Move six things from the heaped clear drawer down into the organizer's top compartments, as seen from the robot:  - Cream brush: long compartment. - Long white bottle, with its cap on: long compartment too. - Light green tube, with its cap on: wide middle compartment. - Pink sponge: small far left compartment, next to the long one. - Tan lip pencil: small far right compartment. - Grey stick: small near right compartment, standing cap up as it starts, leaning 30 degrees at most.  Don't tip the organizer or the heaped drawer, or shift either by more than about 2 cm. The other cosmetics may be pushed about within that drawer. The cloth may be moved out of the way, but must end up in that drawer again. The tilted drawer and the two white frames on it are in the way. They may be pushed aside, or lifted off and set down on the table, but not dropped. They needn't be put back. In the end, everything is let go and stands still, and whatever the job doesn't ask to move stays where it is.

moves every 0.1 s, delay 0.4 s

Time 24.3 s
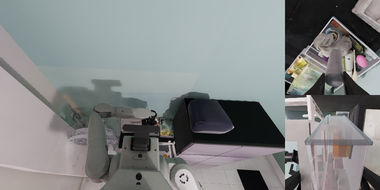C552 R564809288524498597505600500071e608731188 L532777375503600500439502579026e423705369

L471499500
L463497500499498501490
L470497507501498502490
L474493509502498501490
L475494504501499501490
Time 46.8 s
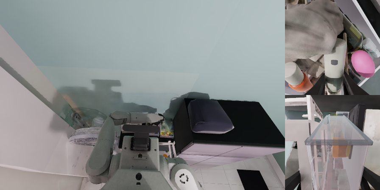C552 R564809288524498597505600500071e608731188 L541810397479595522434470568025e451729363

hold
hold
L502494501
L505488503
L509483509500499499490
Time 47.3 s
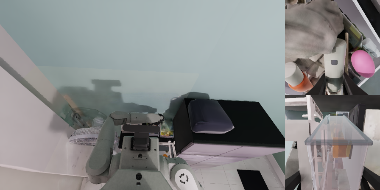C552 R564809288524498597505600500071e608731188 L541810397479595522434470568023e451729364

L514479513500498498490
L509465512501492495490
L503453508500486491490
L491449505500483490490
L476452509501482492490
L464469507501485495490
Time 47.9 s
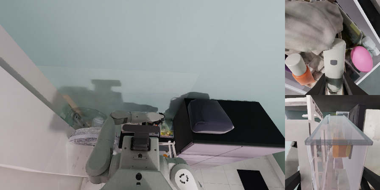C552 R564809288524498597505600500071e608731188 L543806397479596518431473567023e451727365

L460483504500488497490e458485500
L461489502500490498490e460487498
L460491500500491499490
L461490501501492498490
L461490502501492498490
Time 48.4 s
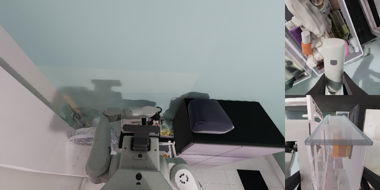C552 R564809288524498597505600500071e608731188 L537787396490599510412486546023e438720367

L472493504501495499490
L473493502501495499490
L470492500501494498490
L464490498501492497490
L470494503501494499490
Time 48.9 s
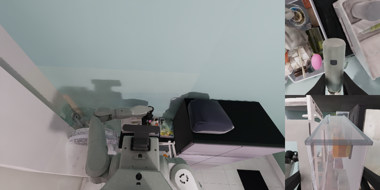C552 R564809288524498597505600500071e608731188 L519785395490599507407489534023e420717364

L470494503501494499490
L470493500501494499490
L465491497500493498490
L470494503501494499490
L470494504501494499490
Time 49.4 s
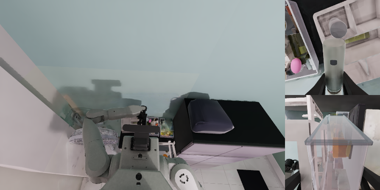C552 R564809288524498597505600500071e608731188 L505784394492600505403491524023e406716359

L469493500501494498490
L464492498501493498490
L469494502501494500490
L470494502501494500490
L470492500501493498490
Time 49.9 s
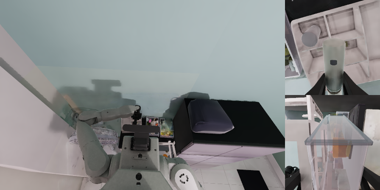C552 R564809288524498597505600500071e608731188 L492783392494600503401493516023e395714354

L464491498500492498490
L469494502501494500490
L470494503501494500490
L473493501501495499490
L473492500501494498490
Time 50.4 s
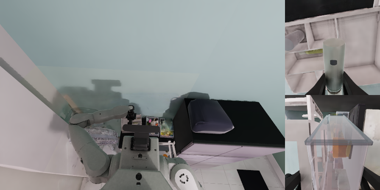C552 R564809288524498597505600500071e608731188 L477781389498600500400498505023e382711344

L471494502501494500490
L480495503501496500490
L492500503
L501504503
L503506503
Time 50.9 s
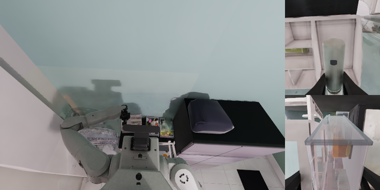C552 R564809288524498597505600500071e608731188 L465780388499600499400499496023e372708336

L502506504
L501505505
L501505504
L501505504e503508499
L502504504e502508499
